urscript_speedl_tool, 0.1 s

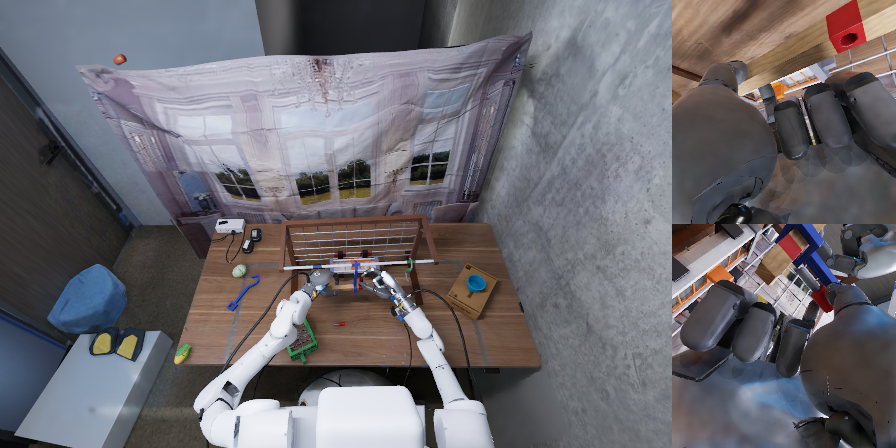R 72 1115 629, -98 16 12, -10 10 -99, 13, tips -45 -156 228, -46 -177 230, -17 -147 130, 6 -146 128, 25 -145 122. L -25 1171 625, 25 97 9, -7 -7 100, 16, tips -75 152 217, -76 177 217, -37 148 124, -17 150 124, 3 154 118. Camera 1346, -2 77 63, 100 3 0

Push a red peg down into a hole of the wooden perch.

speedl(in_tool([0.015, 0.005, -0.008, 0.11, -0.08, -0.15]), a=5) # right
rq_move(255) # right
set_thumb([0.000, 0.000, 0.000]) # right
set_index([0.000, 0.000, 0.000]) # right
set_middle([0.000, 0.000, 0.000]) # right
set_ring([0.000, 0.000, 0.000]) # right
set_little([0.000, 0.000, 0.000]) # right
speedl(in_tool([0.000, 0.000, 0.000, 0.00, 0.00, 0.00]), a=5) # left
rq_move(255) # left
set_thumb([0.000, 0.000, 0.000]) # left
set_index([0.000, 0.000, 0.000]) # left
set_middle([0.000, 0.000, 0.000]) # left
set_ring([0.000, 0.000, 0.000]) # left
set_little([0.000, 0.000, 0.000]) # left
